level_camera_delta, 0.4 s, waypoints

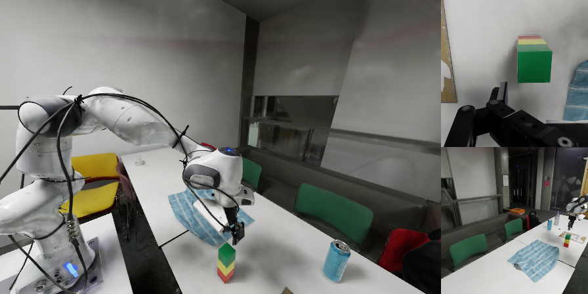R 34 486 418, 1 100 2, -67 -1 74, 88. Camera 708, 1 31 95, 100 -3 0

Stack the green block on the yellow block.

R503500496497500502500
